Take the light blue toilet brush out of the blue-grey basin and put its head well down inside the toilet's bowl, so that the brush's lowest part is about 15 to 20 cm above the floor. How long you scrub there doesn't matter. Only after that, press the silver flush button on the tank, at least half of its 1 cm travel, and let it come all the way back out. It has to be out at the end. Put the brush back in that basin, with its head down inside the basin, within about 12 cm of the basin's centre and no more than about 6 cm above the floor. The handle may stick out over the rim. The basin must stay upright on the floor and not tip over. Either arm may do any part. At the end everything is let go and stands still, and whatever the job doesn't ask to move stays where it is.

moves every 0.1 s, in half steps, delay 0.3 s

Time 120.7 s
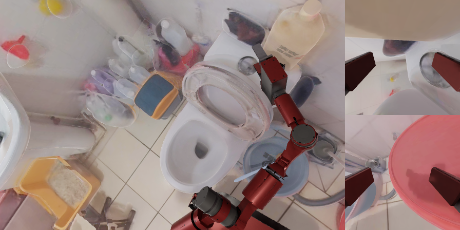C575 R651805125538563568560540430092e585798017 L525689316469532590515595472092e499674190

L519466472504498482500e499462478
L535440443507498471500e500422450
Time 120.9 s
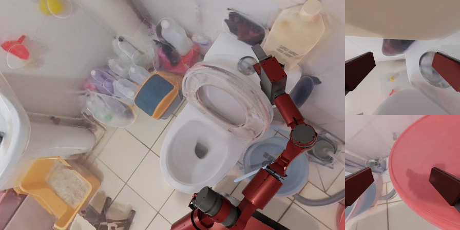C575 R651805125538563568560540430092e585798017 L525689316469532590515595471092e499674190

L548416420511500465500e494402430
L549420410509502466500e491404423
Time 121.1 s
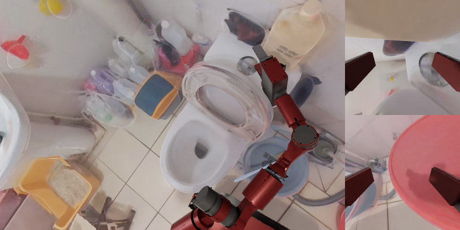C575 R651805125538563568560540430092e585798017 L526688314470533589521594472092e499670188

L541432416507502471500e490422431
L527456445507502483500e493454454
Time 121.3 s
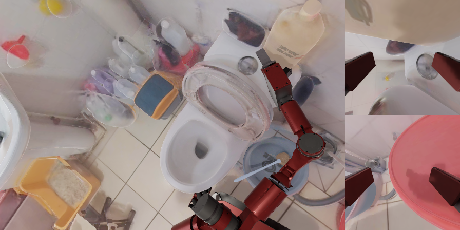C575 R651805125538563568560540430092e585798017 L531680306474534590534591476092e498662182

L510480476503500494500e497482481
L502494495
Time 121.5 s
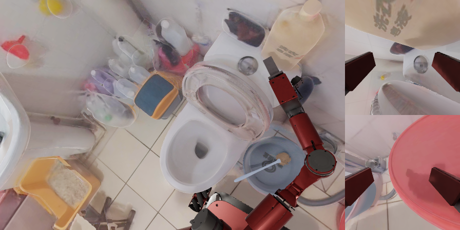C575 R651805125538563568560540430092e585798017 L535674299477534591542588478092e497655177

hold
hold
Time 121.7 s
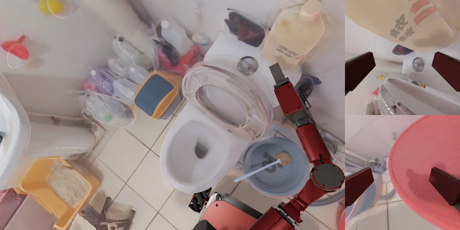C575 R651805125538563568560540430092e585798017 L537669294480533592547586480092e497650172

hold
hold
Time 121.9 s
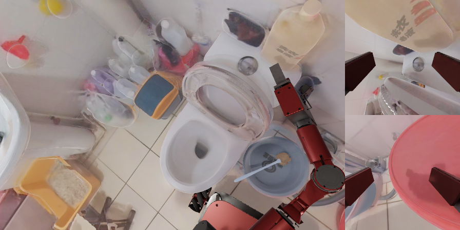C575 R651805125538563568560540430092e585798017 L538669294480533592547586480092e497650172

hold
hold
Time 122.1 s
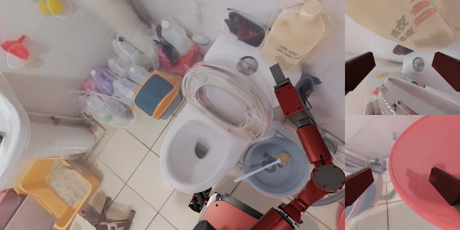C575 R651805125538563568560540430092e585798017 L538669294480533592547586480092e497650172

hold
hold
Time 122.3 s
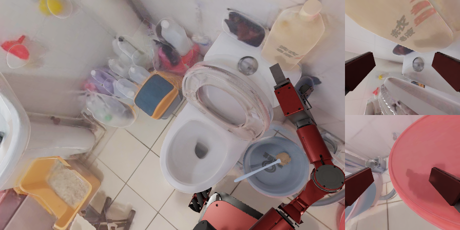C575 R651805125538563568560540430092e585798017 L538669294480533592547586480092e497650172

hold
hold
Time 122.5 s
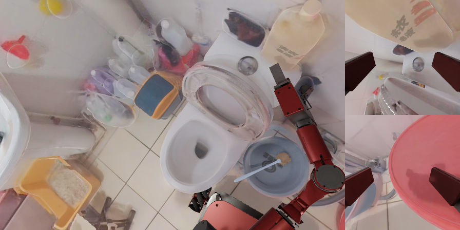C575 R651805125538563568560540430092e585798017 L538669294480533592547586480092e497650172

hold
hold
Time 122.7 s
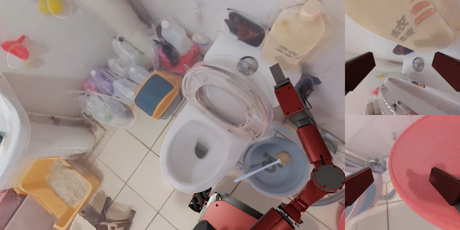C575 R651805125538563568560540430092e585798017 L538669294480533592547586480092e497650172

hold
hold
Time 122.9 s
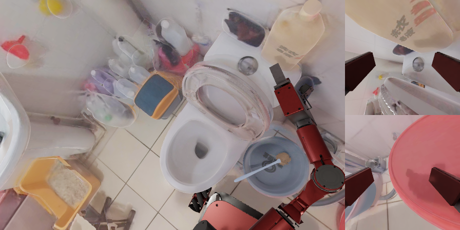C575 R651805125538563568560540430092e585798017 L538669294480533592547586480092e497650172

done
